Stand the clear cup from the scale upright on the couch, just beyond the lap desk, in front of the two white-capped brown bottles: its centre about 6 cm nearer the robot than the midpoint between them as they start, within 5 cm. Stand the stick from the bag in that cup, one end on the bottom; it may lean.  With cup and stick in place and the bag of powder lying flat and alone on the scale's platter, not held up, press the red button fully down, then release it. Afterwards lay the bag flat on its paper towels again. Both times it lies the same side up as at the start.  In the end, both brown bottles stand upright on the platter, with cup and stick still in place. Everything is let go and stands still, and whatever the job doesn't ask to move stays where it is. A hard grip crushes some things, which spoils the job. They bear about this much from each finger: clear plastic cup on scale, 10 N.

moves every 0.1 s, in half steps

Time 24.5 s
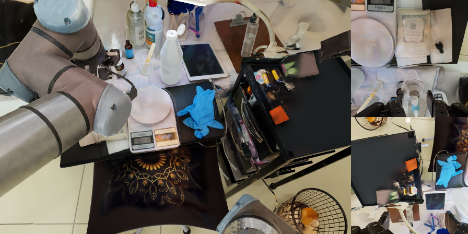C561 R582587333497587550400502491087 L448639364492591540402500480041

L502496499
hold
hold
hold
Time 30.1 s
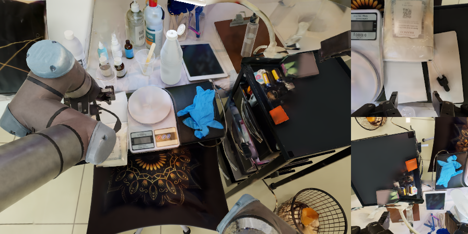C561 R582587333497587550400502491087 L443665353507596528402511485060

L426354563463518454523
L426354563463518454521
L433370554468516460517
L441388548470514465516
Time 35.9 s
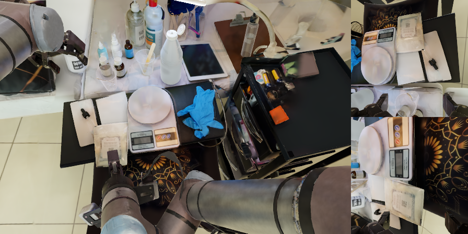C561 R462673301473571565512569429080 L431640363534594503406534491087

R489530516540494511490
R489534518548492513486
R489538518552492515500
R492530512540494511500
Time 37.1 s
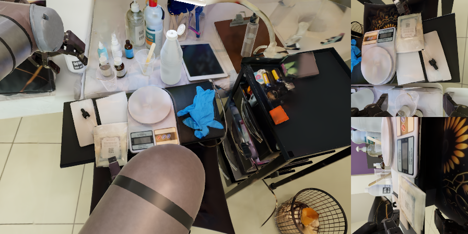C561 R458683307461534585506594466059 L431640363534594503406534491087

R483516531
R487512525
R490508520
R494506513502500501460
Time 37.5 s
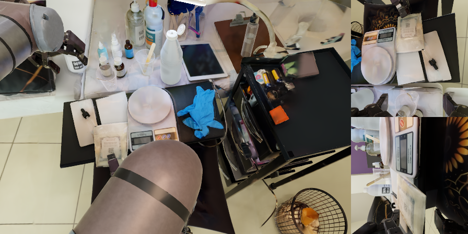C561 R456685310460534585506594466059 L431640363534594503406534491087

R496504507500500500460
R497502503500500500460
hold
R498500499500500500460
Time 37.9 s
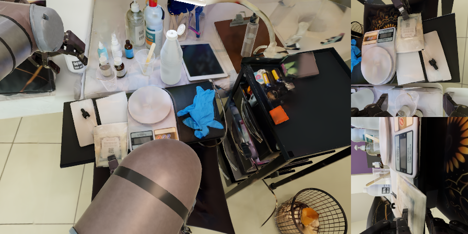C561 R456685311460533585506594466025 L431640363534594503406534491087

R500500500500500500473
R500500500500500500484
R500500500500500500484
R501476504500500500488
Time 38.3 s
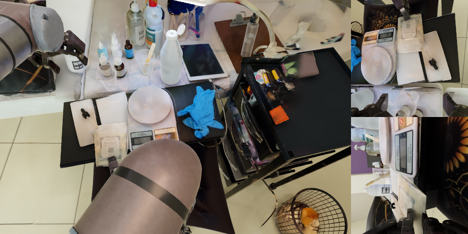C561 R456685311460533585506594466016 L431640363534594503406534491087

R501452511500500500488
R512416522500500500488
R524386534
R536366543
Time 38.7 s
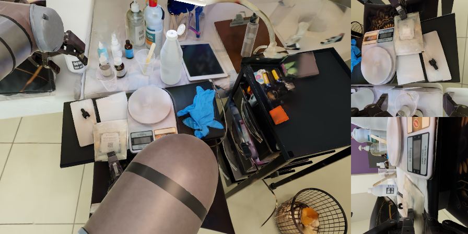C561 R457677313460534585506594466014 L431640363534594503406534491087

R547356548
R546370544
R543386539
R532420528
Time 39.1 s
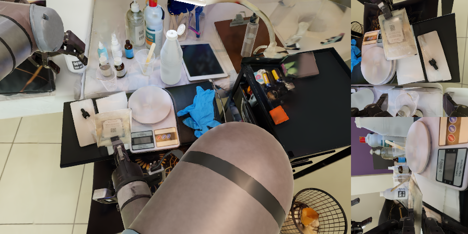C561 R462661319460534585506594466013 L431640363534594503406534491087

R520448516
R512472508
R507486504
R504492501
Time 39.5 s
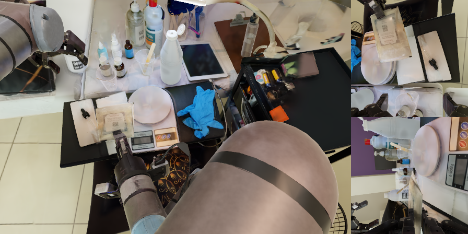C561 R463657320460534585506594466013 L431640363534594503406534491087

R502496501
hold
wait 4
R503504505
R515514519503500503490
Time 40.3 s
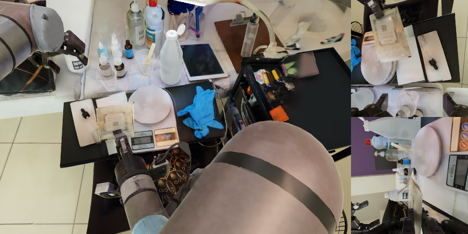C561 R464656321460533585506594466013 L431640363534594503406534491087

R530528540507500504490
R552542558511498505490
R573550572515498506490
R591552575519496505490
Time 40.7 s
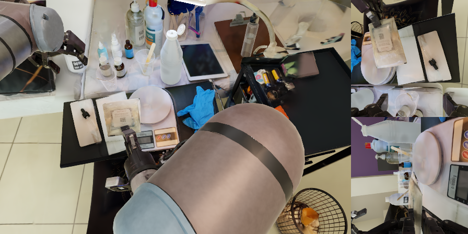C561 R469661327459529586504595470013 L431640363534594503406534491087

R601548570521496506490
R602540558522498504490
R594530543522498502490
R575522529518498501490
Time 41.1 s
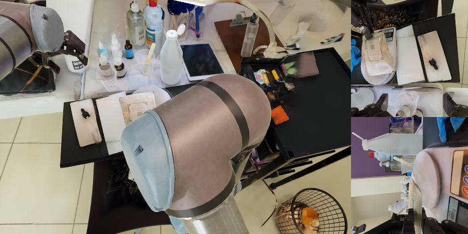C561 R481666334457521588503598479013 L431640363534594503406534491087

R550514516513498499490
R529508508506500500490
R515504504
R508502502
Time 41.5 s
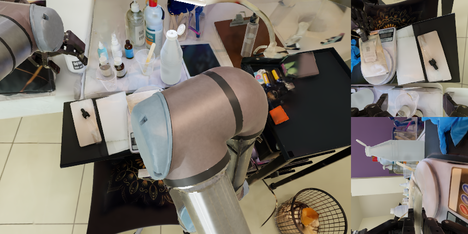C561 R485667336457517589503598482013 L431640363534594503406534491087

R504502501
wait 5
R500508500
R500518500
R500524500
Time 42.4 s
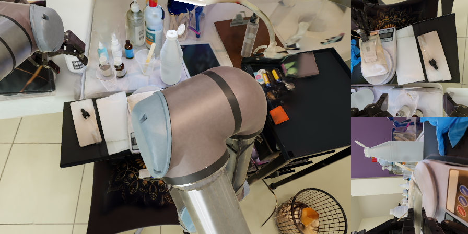C561 R486668336457517589503598482013 L431640363534594503406534491087

R500528500
R500528500502500501514
R499526502502500501509
R499524502502500501523
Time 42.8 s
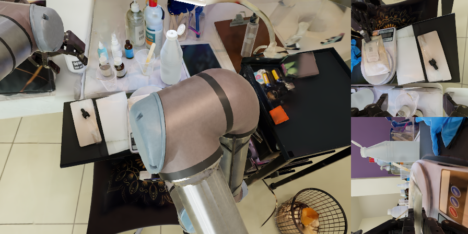C561 R486671336457517589503598482016 L431640363534594503406534491087

R499524502500500500523
R503518497500500500516
R507512491500500500513
R508508486
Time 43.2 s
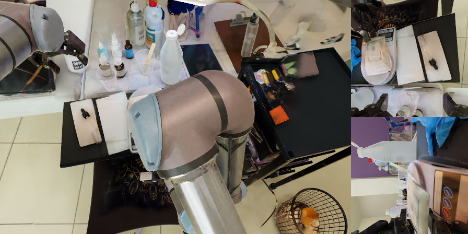C561 R486674335457517589503598483036 L431640363534594503406534491087

R511506484
R508504486
R508504488
R508502488
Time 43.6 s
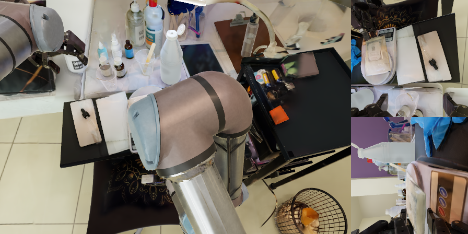C561 R487674334457517589503598483036 L431640363534594503406534491087

R508502488
R508502488
R507502490
R507502490
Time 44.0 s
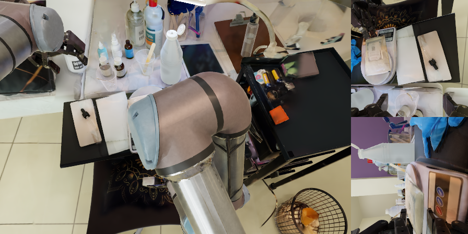C561 R488674332457517589503598483036 L431640363534594503406534491087

R507502491
R506502493
R504502493
R504504495
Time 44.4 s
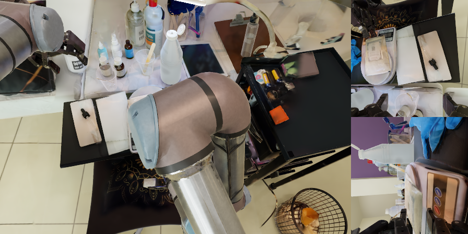C561 R489675331457517589503598483036 L431640363534594503406534491087

R504504495
R504506495
R504506495
R504504495
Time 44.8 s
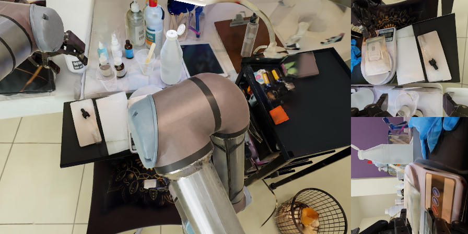C561 R489675331457517589503598483036 L431640363534594503406534491087

R503506497
R501506498
R501508498
R500508500
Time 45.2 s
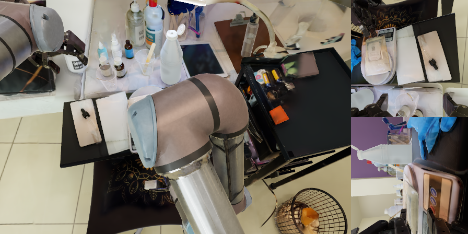C561 R490676330457517589503598482036 L431640363534594503406534491087

R500506500
hold
hold
hold
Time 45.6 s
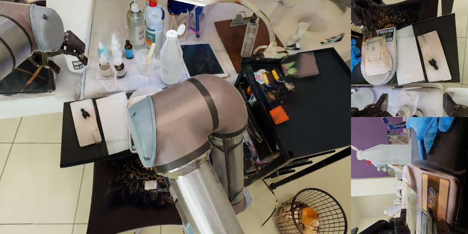C561 R490676330457517589503598483035 L431640363534594503406534491087

hold
hold
hold
R499502502
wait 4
R497494503
R496486507
R489484518
R483482524
R479484531
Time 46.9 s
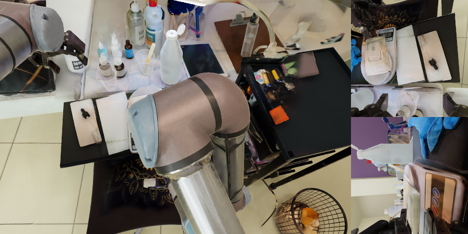C561 R488675332457517589503598482035 L431640363534594503406534491087

R476486535
R482488528
R486492519
R493494510500500500468
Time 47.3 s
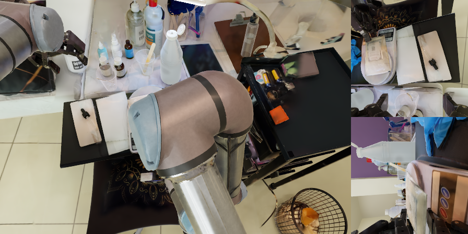C561 R486674335457517589503598482035 L431640363534594503406534491087

R496496505500500500468
R498496501500500500468
hold
R500496500502500501482
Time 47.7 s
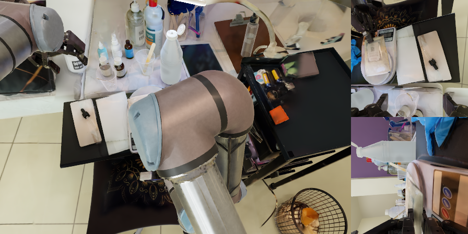C561 R486674336457517589503598482014 L431640363534594503406534491087

R500498500502500501490
R494476500500500500490
R490454499500500500490
R459432499492498498490
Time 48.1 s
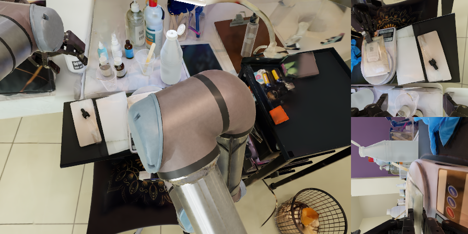C561 R485671336457517589503598483014 L431640363534594503406534491087

R430416497487498496490
R402408495480498497490
R386404493476500495490
R392412493478500496490
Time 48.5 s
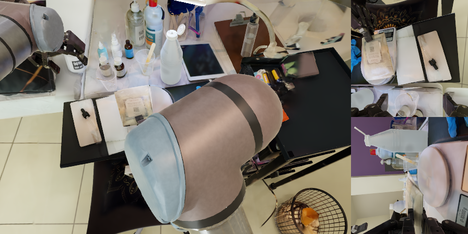C561 R475661336457524587505597476014 L431640363534594503406534491087

R404422494482500497490
R433446494488500497490
R457466496492500498490
R476482497
